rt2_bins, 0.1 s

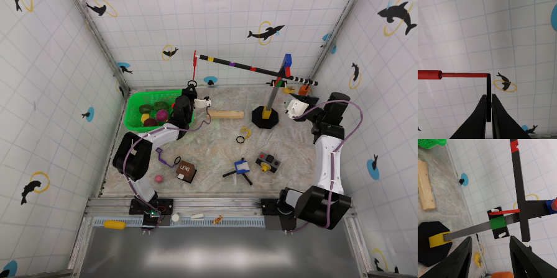R 357 -299 328, 83 49 -26, 45 -32 84, 36. L 495 111 274, 99 -11 1, 3 16 -99, 4. Camera -177 1 945, 50 4 -87, 1 -100 -4

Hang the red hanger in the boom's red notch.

0 128 128 128 128 128 128 159 128 126 128 128 128 128 255
